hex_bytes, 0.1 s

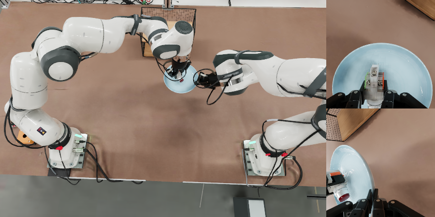R 171 1018 533, -59 77 24, 72 64 -27, 6. L 70 1006 574, 0 100 0, 86 0 51, 32. Camera 1179, -1 93 36, 100 1 0

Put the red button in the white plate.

800800800800800800FFF800800800800800800EED
